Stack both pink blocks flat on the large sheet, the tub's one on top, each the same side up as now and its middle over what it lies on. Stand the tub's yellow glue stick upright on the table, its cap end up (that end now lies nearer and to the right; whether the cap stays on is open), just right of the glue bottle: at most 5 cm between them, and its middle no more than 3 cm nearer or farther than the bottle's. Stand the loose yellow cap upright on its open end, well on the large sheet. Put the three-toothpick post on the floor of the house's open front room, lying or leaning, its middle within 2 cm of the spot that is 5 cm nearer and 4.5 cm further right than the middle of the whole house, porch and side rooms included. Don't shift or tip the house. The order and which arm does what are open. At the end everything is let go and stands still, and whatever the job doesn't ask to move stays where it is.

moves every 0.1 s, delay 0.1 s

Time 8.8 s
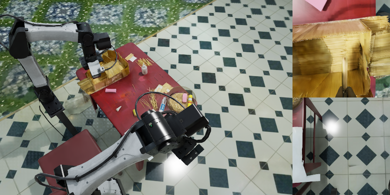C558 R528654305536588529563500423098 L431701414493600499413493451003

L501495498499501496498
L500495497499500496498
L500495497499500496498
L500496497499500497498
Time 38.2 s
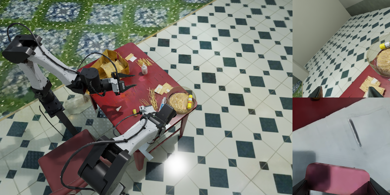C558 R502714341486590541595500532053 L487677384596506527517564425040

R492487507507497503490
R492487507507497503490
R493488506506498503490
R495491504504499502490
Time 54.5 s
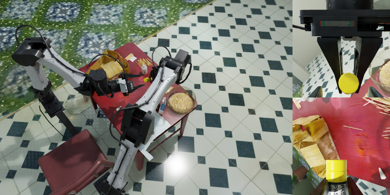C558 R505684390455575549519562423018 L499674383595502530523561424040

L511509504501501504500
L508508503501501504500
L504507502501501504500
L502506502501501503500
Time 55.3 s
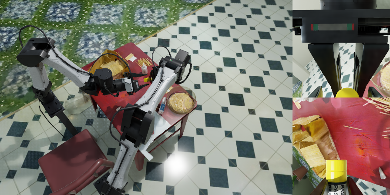C558 R505684390455575549519562423018 L501676384595504529520562424040

L500504500
L500502499
hold
hold
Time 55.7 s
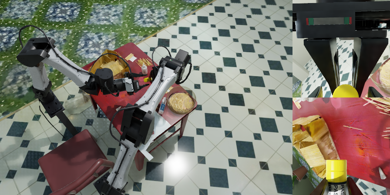C558 R505684390455575549519562423018 L501677384596505529519563425040

hold
hold
L500500500500500500485
L500500500500500500485
L500500500500500500491
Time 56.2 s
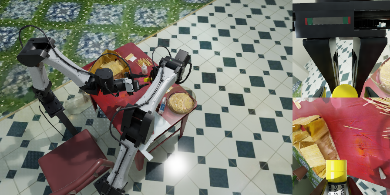C558 R505684390455575549519562424018 L501677384596506529519563425026

hold
hold
hold
L500500500500500500482
L500500500500499500482
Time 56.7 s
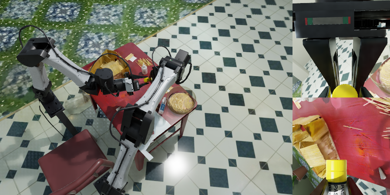C558 R505684390455575549519562424018 L501677384596506529519563425019

L500499500500499499490
L500499501500499499490
L500499500500500499490
hold
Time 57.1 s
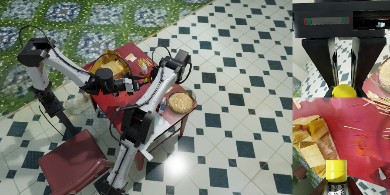C558 R505684390455575549519562424018 L501677384596506529519563425018

hold
R500499500500501501523
R500499500500501501523
R500499500500501501517
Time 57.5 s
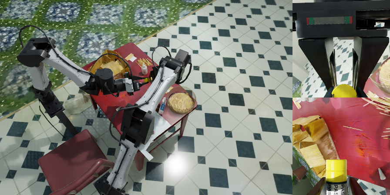C558 R505684390455575549519562424039 L501677384596506529519563425018

L499498500
L499497500
L499498500
R508493498503500499500 L494507508496499503490
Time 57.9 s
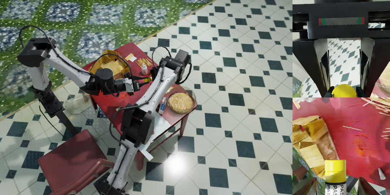C558 R505684390455575549519561423039 L501677384596505529519563425018

R516489497506500498500 L489515516492498506490
R529480494510500496500 L494531537481495513490
R541472492515499494500 L500542554471493519490
R542468492516499492500 L506545562463490522490
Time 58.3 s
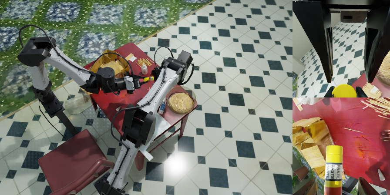C558 R511682389457573553518565426039 L501685393593518532518556419018

R535471493514498492500 L509543559459488522490
R519481496510496494500 L510549549457486522490
R511487498507496496500 L506563543455485525490
R504495500504496498500 L500566533460486524490
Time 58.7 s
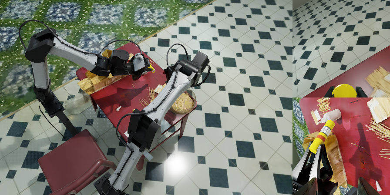C558 R521674387463568563523572435039 L507691415584542535526526407018

R502500500502497499500 L494558525465486522490
R501503501 L491542513474489517490
R501505500 L492528506480492512490
R501505501 L491518501487495508490
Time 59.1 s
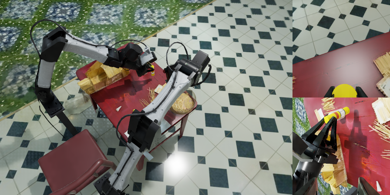C558 R521672387462568563524573436039 L508704423571563530536504407018

R501505501 L492513499491497506490
R501504501 L493510499494498505490
R501504500 L495508500496499504490
L496506501497499503490
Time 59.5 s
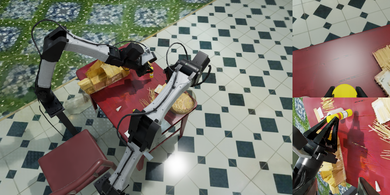C558 R521674387461568562525573436039 L507705423569566528537502407018

R501498499 L496506501497499503490
R501498499 L497505501498499502490
R501498499 L498504501
L499502500
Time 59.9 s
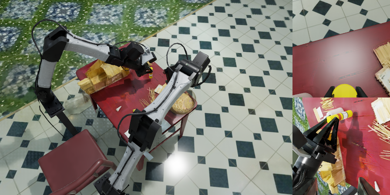C558 R521674387461568563525573436039 L506707423568568528537500407018

hold
hold
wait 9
R494506495504496495500 L499505502
R488513490507491489500 L498512504
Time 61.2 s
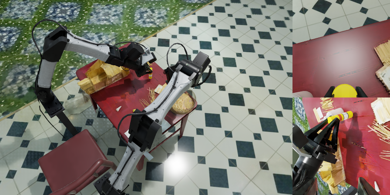C558 R520677385460568561526572436039 L506707423568568528538500407018

R478523482514484479500 L497517504
R476520483524478468500 L495524503
R475521483530474461500 L494525501
R477521488533472456500 L495521499
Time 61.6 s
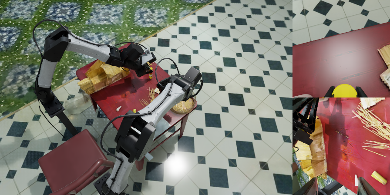C558 R509689373461568562549573452039 L506711424568568528538500408018

R478524491533472454500 L497513499
R478527491532472453500 L497509499
R479528490531473453495 L496508499
R479527490531474452495 L496509499
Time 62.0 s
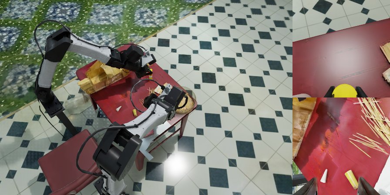C558 R498702364466564569581557487036 L506711424569567528538500408018

R478527489531474452500 L495510499
R477527490531475452500 L495510499
R482523496528479457500 L495509499
R487518503526483462500 L497506500
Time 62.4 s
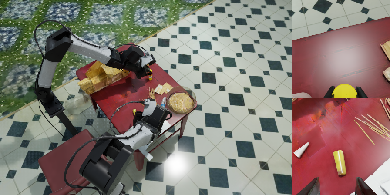C558 R487716356470560574595524519035 L506712424569567528538499408018

R496508513521489471500 L497506499
R501504518516494479500 L496506499
R504502516510497487500 L496506499
R503502510506499492500 L496506499
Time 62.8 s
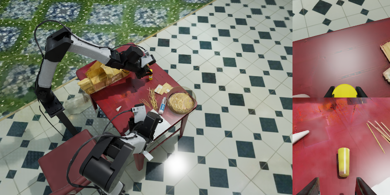C558 R486717360473555579596505529035 L506712424569566528538500407018

R502502504503500495500 L496505499499500503490
R501503502502501496500 L496505499499500503490
R500504501500501497500 L496505499
R499505500 L496505499
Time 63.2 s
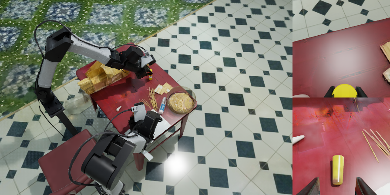C558 R487716361475553581596500529035 L506712424569566528538500407018

R499505499 L496505499
R500505499 L496505499
R500503499 L496505499
L497504500
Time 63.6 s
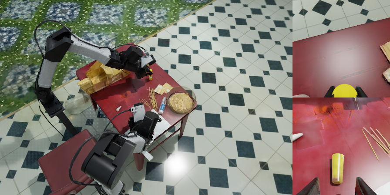C558 R487718361476554581596499528035 L506712424569566528538500407018

L498503500
L498503500
R498506505 L498503500500500502521
R497512510500501499500 L498503500500500502521
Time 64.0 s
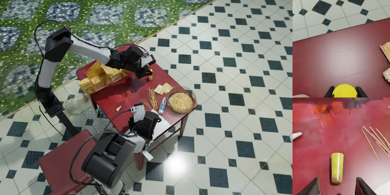C558 R487718361477554581596499529035 L506713424569567527537500407022

R496518514 L499502500500500501516
R498518517 L507490501501500495500
R501511516502503500500 L508473501502500492500
R504505516503503500500 L505464500502500492500
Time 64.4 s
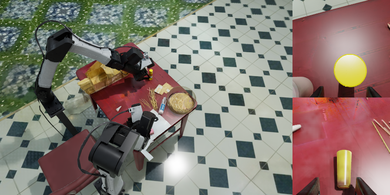C558 R484726363476557579595499530035 L502718424563573526537501407038

R505498514504503500500 L499447497502500492500
R504499511502503500500 L493430495502500492500
R504499507 L492424494502500492500
R503500505 L494429494502500492500
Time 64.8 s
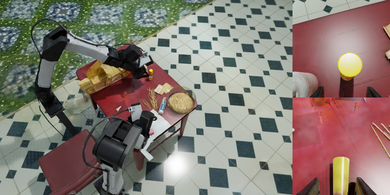C558 R484726366477554581596497529035 L499705423564572526537501407038

R503500504499502501493 L498447495502500494500
R503500504499502502493 L501460496501500495500
R503500504499502502491 L504467497501500495500
R503500503499501502494 L506467498501500493500
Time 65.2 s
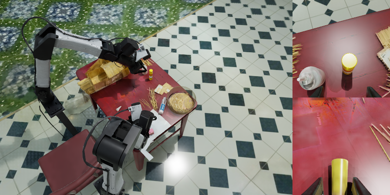C558 R485726367478554581596497528026 L497702422562574526537501407038

R502500502 L508465499502500491500
R501500500 L510464499502500490500
L510464498502500490500
L510464498502500490500
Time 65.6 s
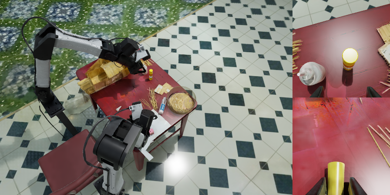C558 R485726367478555581596498527023 L497701422562574526537501407038

R499499500500500500484 L510466500502500491500
R499499500500500500484 L508474499502500493500
R499499500500500500492 L506488499501500496500
R501499500500500500494 L502501499
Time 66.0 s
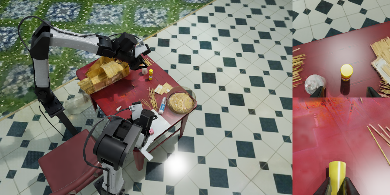C558 R485726367478555581596498527013 L499692422568568527537500407038

R500500500500500500494 L500506500
R500500500500500500494 L500506501
L499506501
L499507501
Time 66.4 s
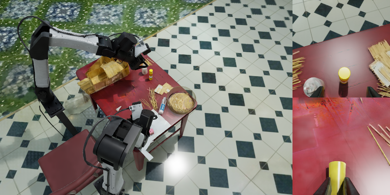C558 R485726367478555581596498527013 L499691422569568527537500407038

L499507501
L499507501
L499507501
L499507501
L499507500
L499507500
L499507500
L499506500
L499505500
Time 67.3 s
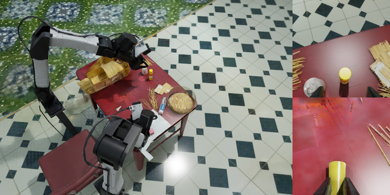C558 R485726367478555581596498527013 L499692422568568527537500407038

L499502500
hold
hold
hold
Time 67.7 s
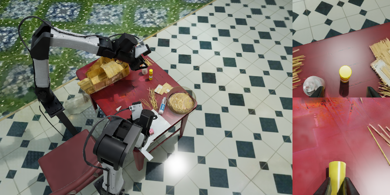C558 R485726367478555581596498527013 L499693422568569527537500407038

R501485496
R502470492
R502446485497500498490
R504428479493500496490
R502445473479498492490
